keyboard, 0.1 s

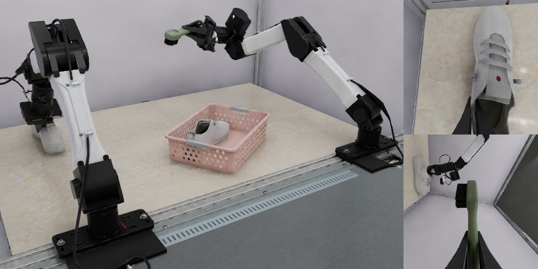R -56 245 1409, -86 -20 -48, 32 -93 -18, 14. L -486 491 1160, -33 87 36, 82 7 57, 6. Camera 555, 0 40 92, 100 0 0

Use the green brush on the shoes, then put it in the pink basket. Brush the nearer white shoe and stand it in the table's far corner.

R> r1 x14 L> a1 x6
